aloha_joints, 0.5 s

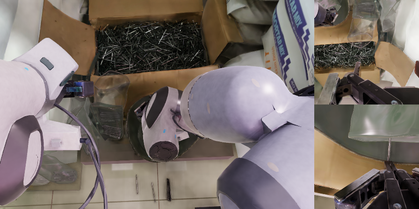R joints 26 8 3 -148 -134 155 139, 440 -24 184, 70 6 -72, -28 94 -20, 2. L joints -3 -63 -11 -159 -6 125 -7, 342 175 501, 46 -1 -89, 2 100 0, 88. Camera 81 -16 1030, 37 -3 -93, -4 -100 1
[-0.054, -1.091, -0.184, -2.781, -0.105, 2.176, -0.122, 1.00, 0.462, 0.144, 0.060, -2.575, -2.347, 2.704, 2.424, 0.03]

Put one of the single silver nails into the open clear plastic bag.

[-0.054, -1.091, -0.184, -2.781, -0.105, 2.176, -0.122, 1.00, 0.470, 0.158, 0.088, -2.628, -2.431, 2.627, 2.545, 0.00]
